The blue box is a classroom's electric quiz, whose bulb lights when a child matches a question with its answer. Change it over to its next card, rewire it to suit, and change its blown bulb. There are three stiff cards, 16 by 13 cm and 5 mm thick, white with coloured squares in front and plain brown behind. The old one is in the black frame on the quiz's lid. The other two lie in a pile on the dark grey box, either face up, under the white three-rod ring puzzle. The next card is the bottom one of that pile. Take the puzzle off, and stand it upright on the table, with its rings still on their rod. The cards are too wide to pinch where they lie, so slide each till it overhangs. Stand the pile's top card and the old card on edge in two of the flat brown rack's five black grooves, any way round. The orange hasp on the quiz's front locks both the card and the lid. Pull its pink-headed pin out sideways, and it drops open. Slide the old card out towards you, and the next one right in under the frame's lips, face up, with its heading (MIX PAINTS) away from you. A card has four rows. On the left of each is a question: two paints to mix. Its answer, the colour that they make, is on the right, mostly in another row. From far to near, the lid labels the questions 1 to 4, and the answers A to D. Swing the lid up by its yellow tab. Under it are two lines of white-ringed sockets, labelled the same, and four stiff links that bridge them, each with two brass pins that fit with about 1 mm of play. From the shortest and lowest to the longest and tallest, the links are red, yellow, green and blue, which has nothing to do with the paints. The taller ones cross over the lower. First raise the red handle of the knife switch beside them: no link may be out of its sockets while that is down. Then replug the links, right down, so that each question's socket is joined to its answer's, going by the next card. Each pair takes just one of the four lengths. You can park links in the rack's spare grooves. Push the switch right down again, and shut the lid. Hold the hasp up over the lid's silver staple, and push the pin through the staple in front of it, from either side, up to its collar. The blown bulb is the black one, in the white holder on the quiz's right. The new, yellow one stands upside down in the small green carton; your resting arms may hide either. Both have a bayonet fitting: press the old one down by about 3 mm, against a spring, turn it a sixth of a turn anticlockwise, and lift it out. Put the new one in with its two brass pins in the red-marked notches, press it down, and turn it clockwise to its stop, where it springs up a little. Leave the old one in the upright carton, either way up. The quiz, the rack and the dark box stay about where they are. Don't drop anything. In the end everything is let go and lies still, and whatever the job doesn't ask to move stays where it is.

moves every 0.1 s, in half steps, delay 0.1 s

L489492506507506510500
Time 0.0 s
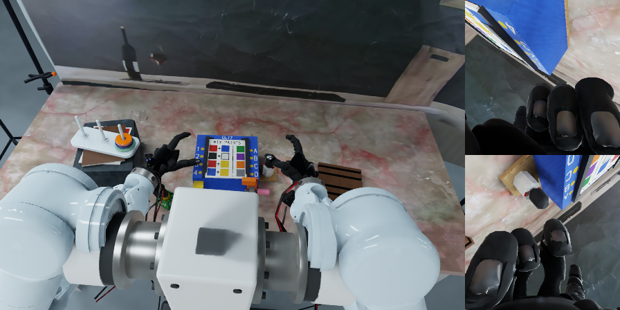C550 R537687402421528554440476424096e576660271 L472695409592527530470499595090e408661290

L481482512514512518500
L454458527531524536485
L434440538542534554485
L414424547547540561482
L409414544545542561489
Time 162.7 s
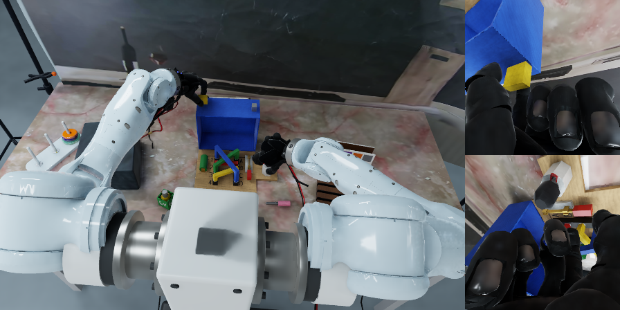C550 R533704404481598497547506412024e606638314 L479674451558582500502499600034e418653345

R577570412485574526500 L497494419
R563550429488554521500 L498502408504498501500
R544526448490534516500e511486448 L497506406
R525504479498516507500e503494472 L498518404504498501500
R510502493 L499522406
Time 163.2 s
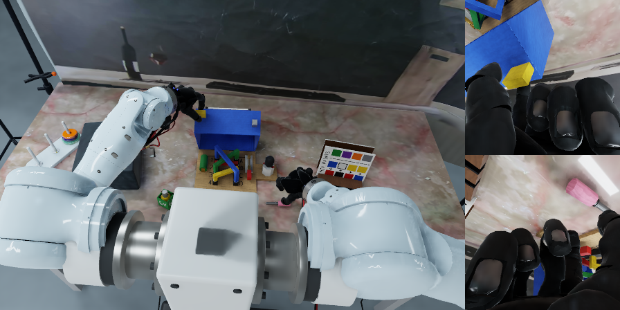C550 R547716388463593500499500400029e611636296 L479674432558582505499495600034e411658330

L499532406503498501500
L498538410504498501500
L499548412
L500554414502498499500
L499560418
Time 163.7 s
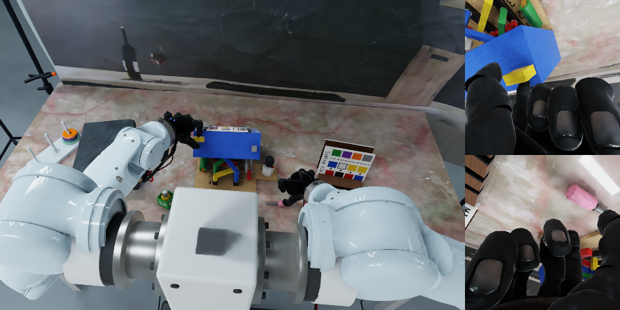C550 R548716388463593501498500400029e611635295 L478681411558581510496491600034e404660310

L501566420501498502500e476484426
L500572429503498501500
L501578432
L500578441498498501500
L499570452501498502500
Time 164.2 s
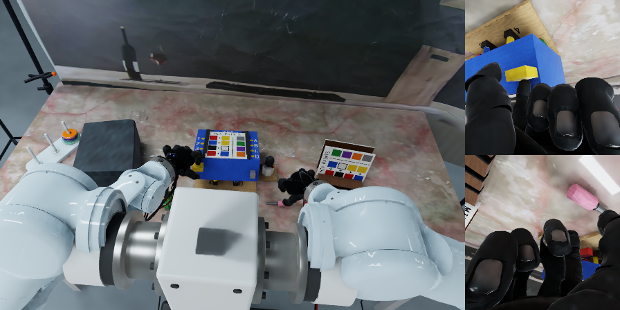C550 R548716388463593501498500400029e611635295 L478697395558580514494487599034e400658293

L499558465
L500552473
L500544479500498500500
L502538480
L502524487
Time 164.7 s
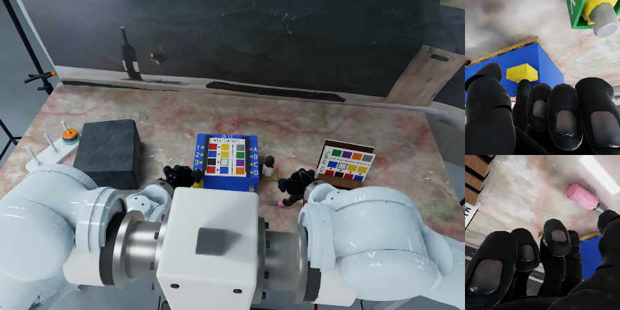C550 R548716388463593501498500400029e611635295 L478709389557580516492486599034e401657287

L501514491
L499514490
L499512490
L499512490
L499512490
L499512490
L499512490
L499512490
L499512490
L499512490
L499512490
L499512490
R500500500500500513500 L500498475499502503500
R500500500500500525500 L502484460
R508504499498500528500 L524486458506522513500
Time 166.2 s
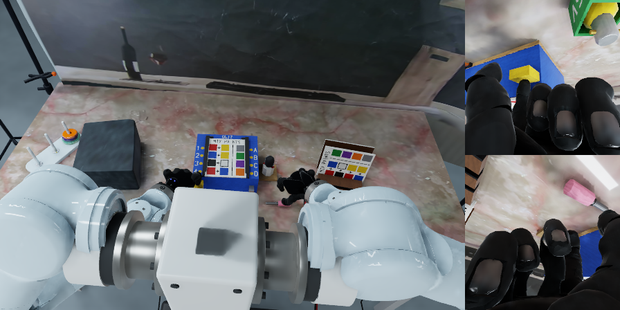C550 R547715388459591501498501400029e611635295 L478709387557580517492485599034e402657286

R510506499500500525500 L548492466514542523500
R508506499500502515500 L566504464519562534493
R506506500 L576506461525574538493
L574512462526580540492
L570516463526580542500
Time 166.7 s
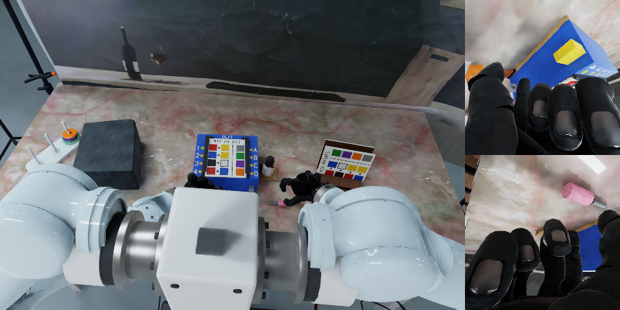C550 R548715388444583502498501400029e611635293 L492709376540591507543475587028e396655295

L565520468526580542500
L565524468524580543500
L567532474524578543500
L570538477524578541500
L554534485518560530500
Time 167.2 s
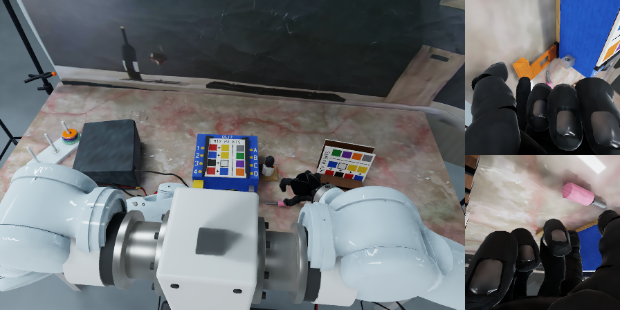C550 R548715388444583502498500400029e611635293 L508716368508599511595489531025e401657316

L538526494512540519500
L516518497506518511500
L506506498501506504500
hold
hold
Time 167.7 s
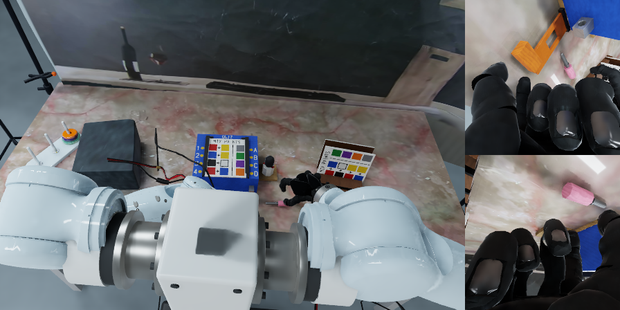C550 R548715388444583502498500400029e611635293 L515720367499599517600500507025e408659327

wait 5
R504516499500506500500
R510532497500510500500
R510546493498508501500
R508552491
R504540494
R504526499
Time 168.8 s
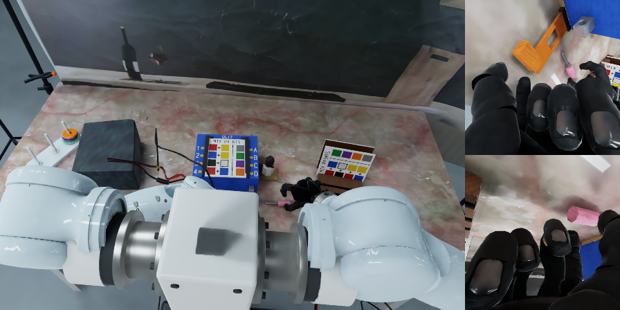C550 R549724388444583504493500400029e608640293 L515720366499599517600500506025e408659327

R503510501
hold
hold
hold
hold
R499500498500500500469
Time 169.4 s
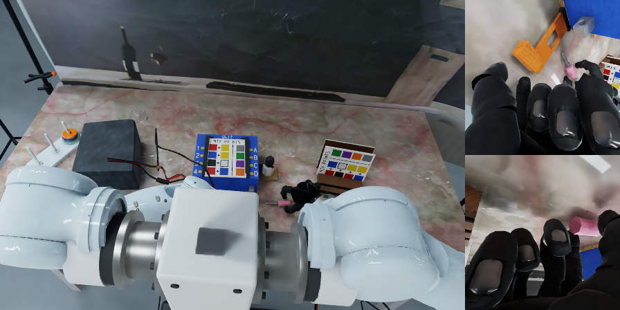C550 R550726388444583504493500400029e607641293 L515720366499599517600500506025e408659327

R500500500500500500469
R500500500500500500492
R500500500500500500492
R500500500500500500492
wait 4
R500486500
R500474500
R490464514501498508493
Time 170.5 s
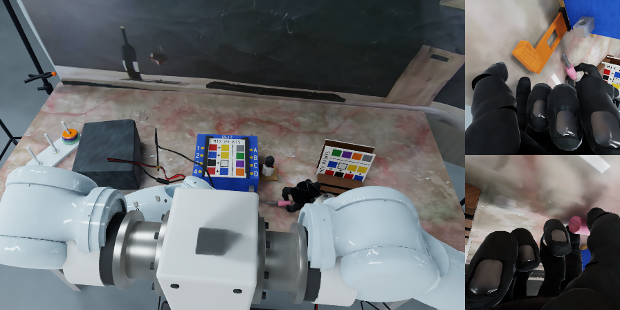C550 R550725388444583504493500400011e608641293 L515720366499599517600500506025e408659327

R477462526501494516493
R475468533502494518493
R479480534501494516493
R490492520501498508493
R499496511
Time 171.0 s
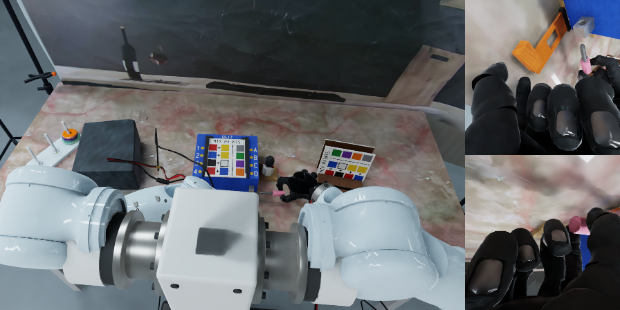C550 R544718393434575501498499400011e607642296 L515720366499599517600500506025e408659327

hold
hold
hold
R497498503502500499493 L501512502
R490496503503500497493 L501524502
R492496502 L499532504
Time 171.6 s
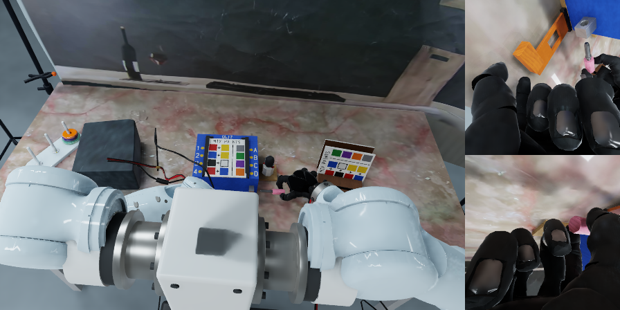C550 R544717394434575502497500400011e607642296 L514722367499599517600500506025e408659327

R494498500 L501532504
L501522510
L502512514
L504504518
L502502520
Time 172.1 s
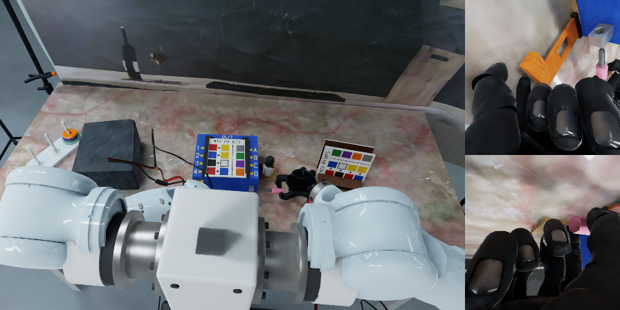C550 R543717394435576503497501400011e607642296 L514727369499599517600500506025e409659328

L502490514
L503482510
L504472507
L501470508
L500464515
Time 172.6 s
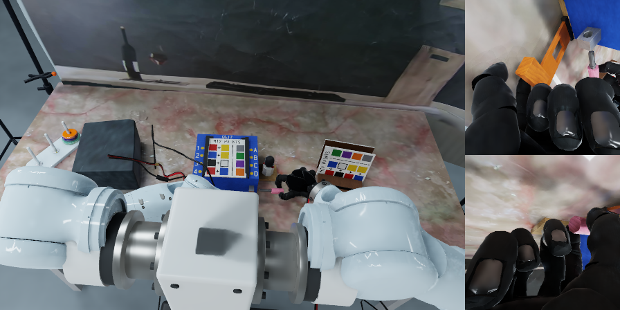C550 R543717394435576502498501400011e607642296 L515725371499599517600500506025e410659329

L501460516
L502454527
L502452533
L503454543
L504456545
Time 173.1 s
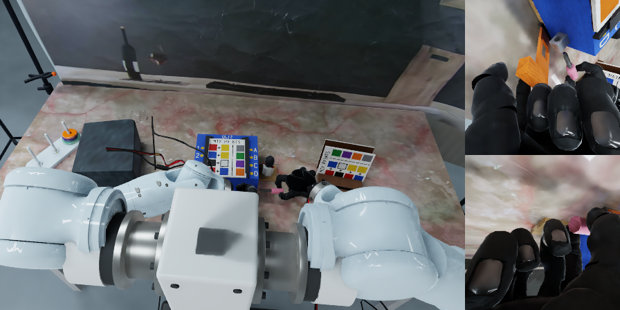C550 R543717394435576502498501400011e607642296 L514715376499599516600500506025e409657332

L503460549
L502464552
L501472544e504480539
L503480537e502478537
L500488532
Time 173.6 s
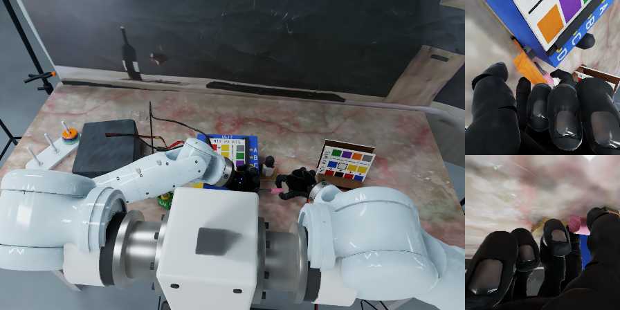C550 R543717394435576502498501400011e607642296 L515706386499599516600500506025e411654339

L500490527
L502494514
L502496506
hold
hold
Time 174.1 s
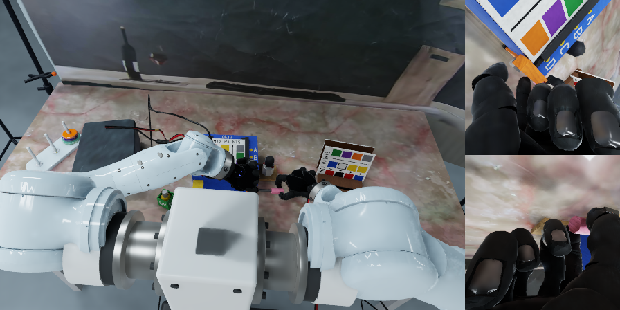C550 R543717394435576502498501400011e607642296 L515705391499599517600500506025e411652342

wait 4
R491500499
R483500499
R477498499
R477498501
R475498500
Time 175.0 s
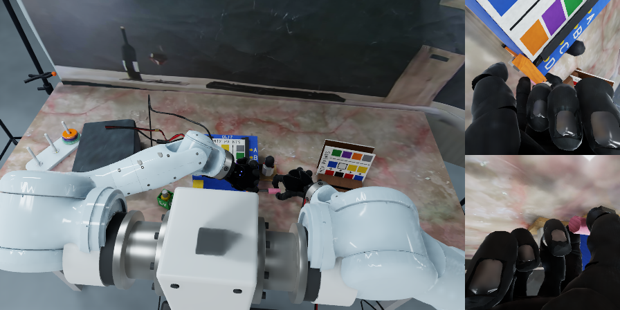C550 R540717394435576502497501400011e606644296 L515705390499599517600500506025e411652342

R471500501
R466500500
R463498502
R468498500
R477498499
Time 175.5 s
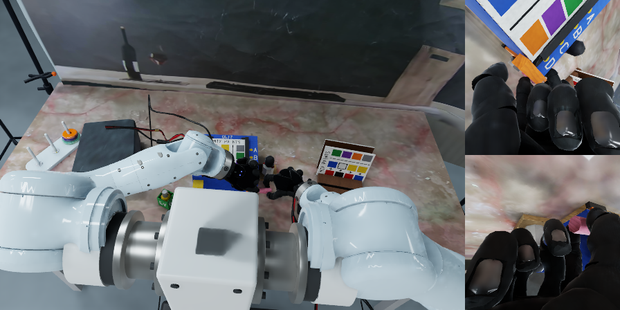C550 R533717394435576503497501400011e603646297 L515705390499599517600500506024e411652342

R489500499
R496500499
R496500499
R496500499
R496500499
R496500499
R496500499
R496500499
R497498497
R497498497
R495498497
R495500497
R497500497
R497498497500500500522 L500486487
R497498497500500500522 L500470473
R495498497500500500514 L480468471500490500500
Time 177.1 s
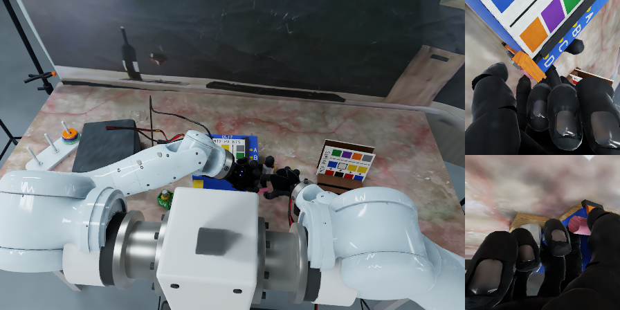C550 R531717395435576503497501400018e603647297 L515703389499599517600500506024e410652341

R501502497 L461476477497480499500e458492476
R516486497 L421496490494462496500e433488450
R530468497 L389508502494446496500
R540454502503500489500 L367520503491436497506
R537450505505502477500 L366516501490434495506
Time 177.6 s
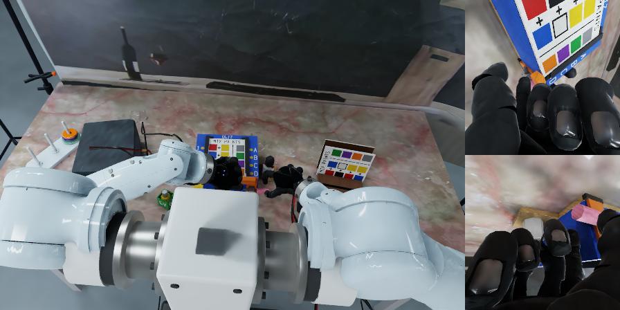C550 R534713395436577503497501400026e604645297 L498700387498599513593497538025e398650329

R523442524512514454507 L364516502490434495500
R509440541517526436507 L364516502490434495500
R492434561507550458511 L366518501491436497500
R489442575496572482508 L368518501491438497500
R497472577485574513505 L401512500493454498500
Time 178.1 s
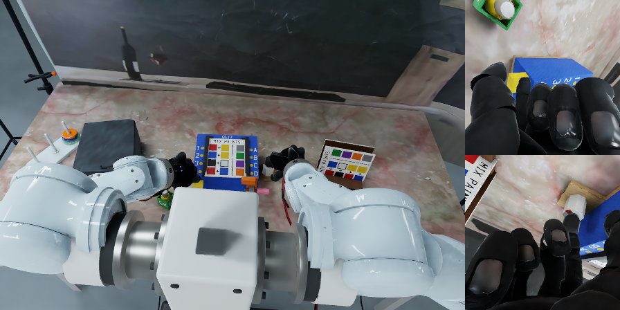C550 R540700404475595520471512405037e603646304 L465703388499600503555498583026e384642312

R505496574481570538500e405566552 L431508501496468499500
R522516554484550535500e423556510 L468504500497484499500
R523524532488530529500 L487502498
R518522511492514515500
R512508505499506504500e489508491
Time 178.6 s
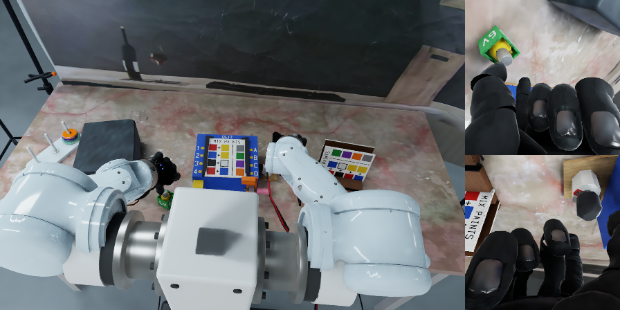C550 R541700417461590520434488426039e586658313 L454705388501600500538500592026e380637308

R506504498e493506492
R505506496
R504502499
R504502499
R504502499
R504502499
R504502499
R504502499
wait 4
R497516505 L500516500500510500500
R492532509 L500532500500520500500
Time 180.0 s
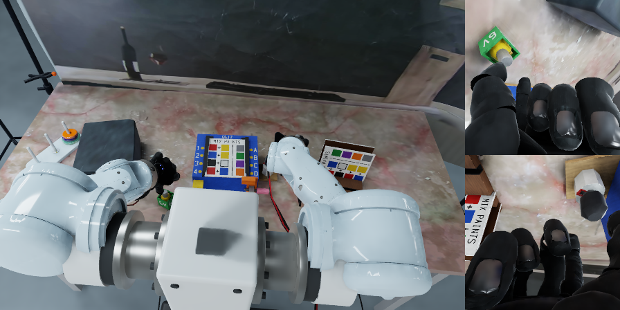C550 R542701418461589521433488427039e584660312 L454705388501600500539500592026e380637308

R483544507 L494548500500514500500
R481546506e448528489 L494552502
R482536504e450526487 L497542499
R491528499 L501530497
R499512503 L500514500
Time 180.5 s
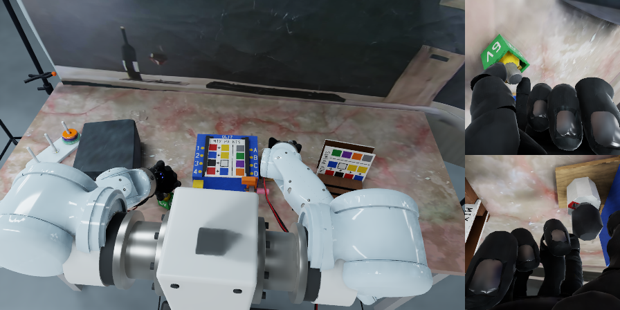C550 R538710420461589521433488427039e576664311 L453715388501600500546500589026e380639308

R498504501 L502506499
hold
hold
hold
R498500501498500501460 L501500502500502500472
R498500501498500501460 L501500502500502500472
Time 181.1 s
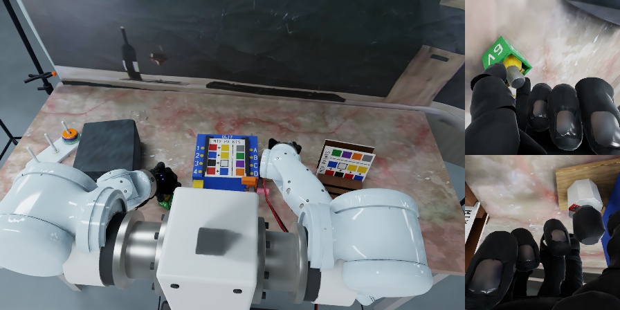C550 R538711420461590521433487427032e575664311 L453716388501600500546500589020e381639307

R498500501500500500478 L500500500500500500490
R498500501500500500478 L500500500500500500490
R498500501500500500478 L500500500500500500490
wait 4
R499506498 L500486500
R501512496 L500472500
R501512496500484500490e496506480 L501454502
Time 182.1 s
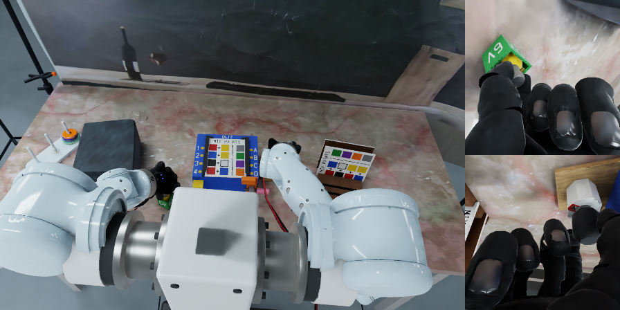C550 R538711420461590521433487427025e576664311 L453714388501600500546500589014e380639308

R501510496500468500490e511500482 L500446500
R503508495498450501490 L501444502
R503506495497434499490 L500450500
R503506495497428499490 L501470502
R503506497497428499490 L501488502
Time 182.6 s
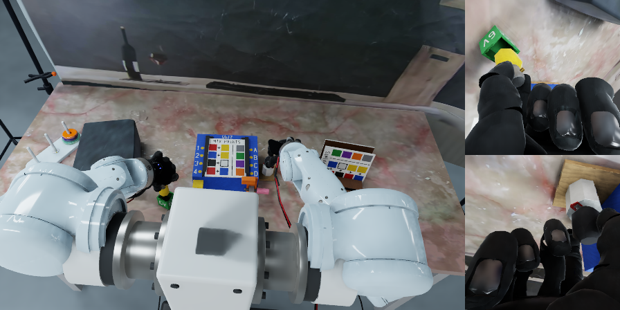C550 R538711420456590504468489406025e582661310 L453703388501600500546500589014e377634309

R505508496497428499490
R506508498497426499490
R504508499497442499490
R506508498497460499490
R506508498499480498490
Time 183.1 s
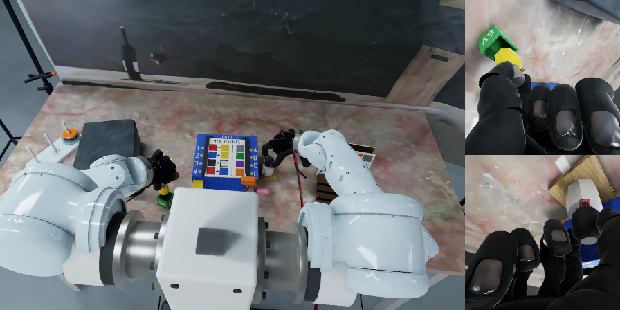C550 R538711420461589479526488404025e590653321 L453702388501600500546500589014e377633309

R506506498499494498490
R504492499
R504480501
R505462503
R503452503
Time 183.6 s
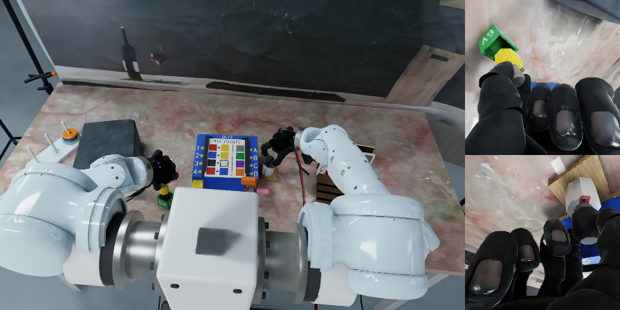C550 R537709420463589476531488406025e591651323 L453702388501600500546500589014e377633309

R504446505
R504444505
R504462505
R503484503
R504498501
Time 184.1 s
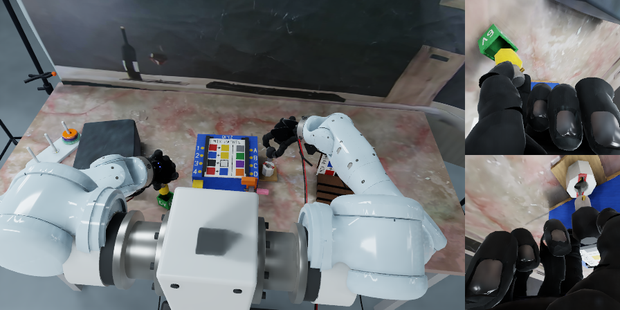C550 R538699420463590476532488406025e593649323 L453702388501600500546500589014e377633309

R504498501
hold
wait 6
R495480491492498501490 L489494491500514500490
R489460485484496501490 L477488482500528500490
R465424476473490500490 L433474463503542501490
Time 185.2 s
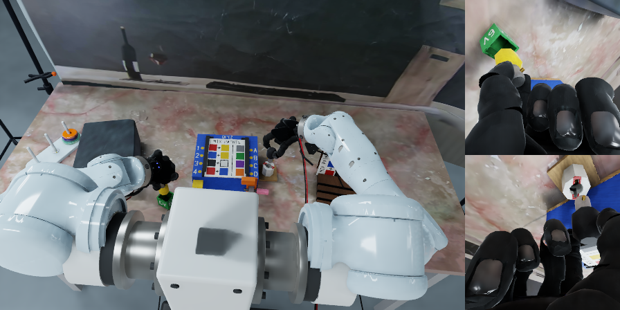C550 R537697419463588471532483407025e593648324 L453701387502600500552499585014e375627309

R442404462464488499490 L401464446504552499490
R407412459472490497490 L388486446515532495490
R389438454477494495490 L397514449521508487490e512364542
R372470449486496496490 L438544453517498482490
R369488452494498494490 L476554470517496480490
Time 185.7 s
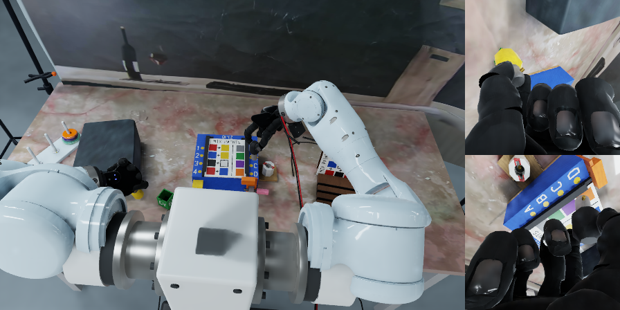C550 R519680408466578448535459416025e587646334 L434696378513598513571482568014e370589316

R366508451498498494490 L498536486508496487490
R365518453503498497490 L496518493
R368534454510500499490
R368544454513500500490
R371554453518498503490
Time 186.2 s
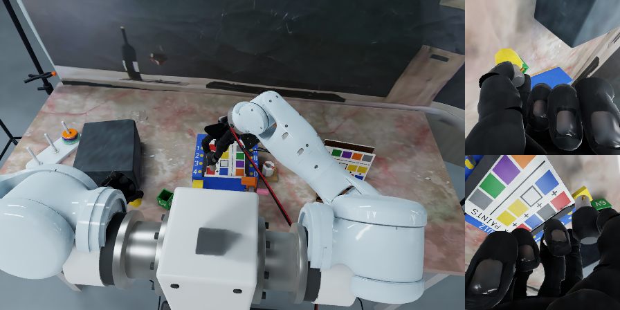C550 R487684399469582451532461414025e572653337 L432702375520596518568473568014e369595314

R375560456520498504490
R382572458523498507490
R385578462528496510490
R418568468522496510490
R443552472515496508490
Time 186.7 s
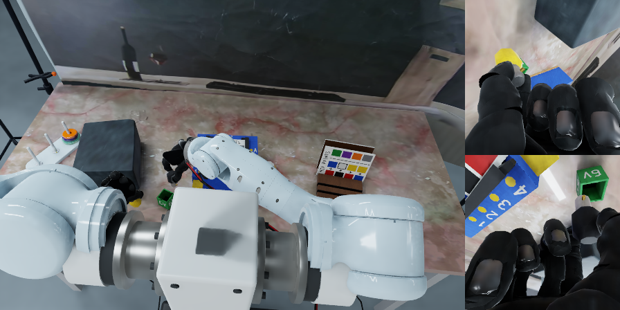C550 R458698392463588471534484407025e560660331 L432702375520596518568473568014e369596314

R475528489508500504490
R488512489
R497502499
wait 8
R499520498502500499490
R499538496504500501490
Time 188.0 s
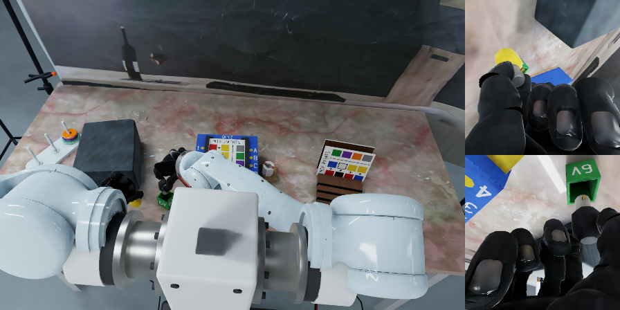C550 R453703390461589475535489407025e557662328 L432702375520596518568473568014e369596314

R500554494
R503556495
R504544499
R501532497
R500514500
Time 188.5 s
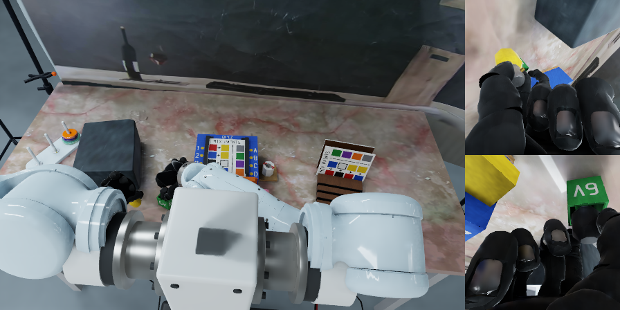C550 R453714389460589477535491407025e556664325 L432702375520596518568473568014e369596314

R499506498
hold
hold
R500500500500500500521
R500500500500500500521
R500500500500500500517
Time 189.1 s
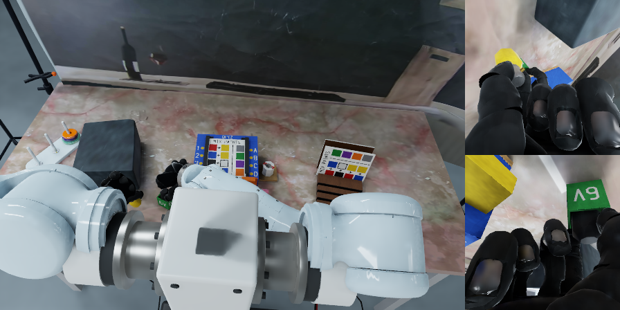C550 R453715389461589477535491407031e556664325 L432702375520596518568473568014e369596314

hold
hold
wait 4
R505476503
R510454505
R520432517493486519500
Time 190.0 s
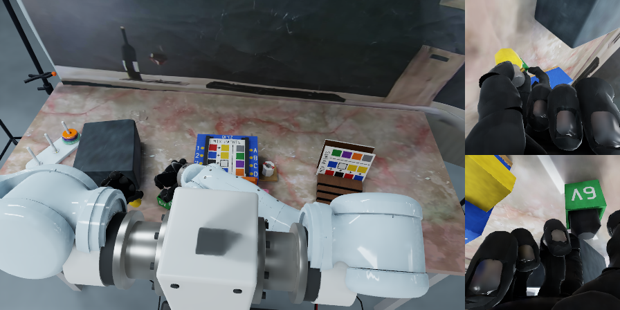C550 R453715389461589476535490407038e556664325 L432702375520596518568473568014e369596314

R529426524486474536500
R554416556472470549500 L519486488510494493490
R563408572455464556500 L537472478518488486490
R579404601439480545500 L576446467532488469490
R578408605426490530500 L600422472545490458490
